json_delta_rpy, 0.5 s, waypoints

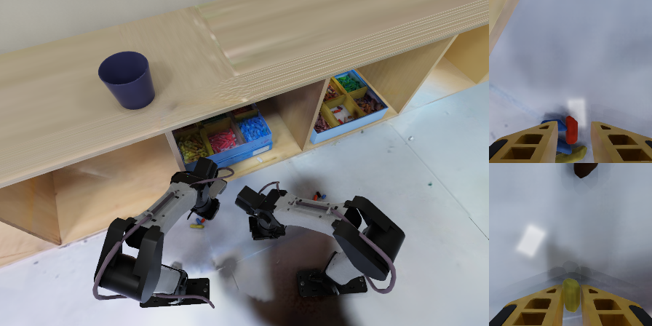R 153 -44 20, 0 4 -100, 4 -100 -4, 10. L 238 136 44, 13 -6 -99, -55 -84 -2, 22. Camera -99 31 913, 50 -3 -86, -6 -100 0

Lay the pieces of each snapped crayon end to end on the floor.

{"right": {"position": {"x": 0.4, "y": 0.2, "z": -6.4}, "rotation": {"roll": -0.6, "pitch": 0.5, "yaw": -1.5}, "grip": 0.00}, "left": {"position": {"x": 1.9, "y": 0.3, "z": -23.0}, "rotation": {"roll": 1.6, "pitch": 2.9, "yaw": -0.9}, "grip": 0.24}}
